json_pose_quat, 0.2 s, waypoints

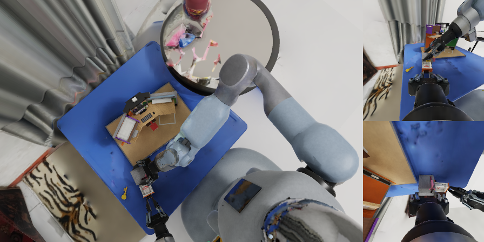R 369 212 72, 24 66 -71, -94 33 0, 64. L 266 242 56, 78 -30 -54, -35 -94 1, 21. Camera 267 52 1304, 10 -11 -99, -73 -69 0
{"right": {"position": [0.369, 0.212, 0.072], "rotation": [0.312, -0.535, 0.755, 0.218], "gripper": 0.064}, "left": {"position": [0.266, 0.242, 0.056], "rotation": [0.090, 0.864, -0.155, 0.470], "gripper": 0.021}}

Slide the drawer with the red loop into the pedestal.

{"right": {"position": [0.367, 0.213, 0.072], "rotation": [0.310, -0.534, 0.754, 0.223], "gripper": 0.023}, "left": {"position": [0.272, 0.238, 0.049], "rotation": [0.089, 0.853, -0.142, 0.495], "gripper": 0.000}}
